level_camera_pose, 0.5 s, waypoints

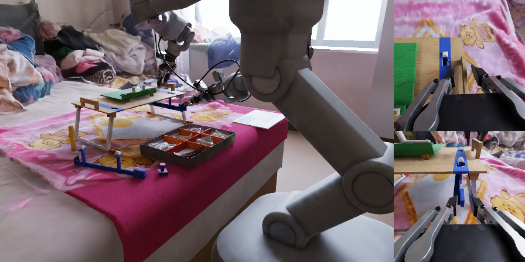R -56 359 1373, -70 45 56, 63 0 78, 29. L -171 286 1515, -34 86 38, 61 -10 78, 35. Camera 466, 0 33 94, 100 0 0
R486590593430545556563500578029 L457572629466586538561490578035

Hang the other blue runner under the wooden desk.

R491582585426547548560515578030 L459557618461584538559491580030
